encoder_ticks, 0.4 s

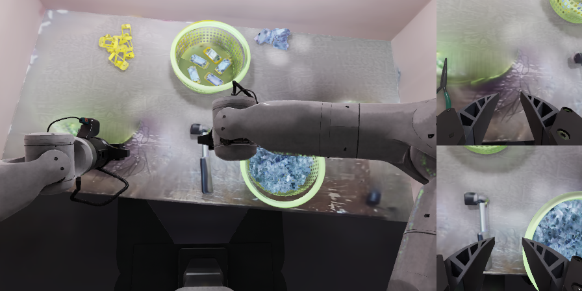R joints -5 -60 -24 -106 155 6 -68, 360 -64 122, 17 -5 -98, 0 -100 5, 41. L joints 48 -18 -14 -117 -114 27 42, 360 233 87, 33 -15 -93, -4 -99 15, 43. Camera 150 1 869, 27 -5 -96, -1 -100 4
1996,1366,1773,841,3815,2121,1274,41,2593,1845,1891,721,749,2352,2529,43

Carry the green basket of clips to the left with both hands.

2006,1422,1761,794,3793,2114,1289,41,2594,1813,1890,696,724,2326,2584,43
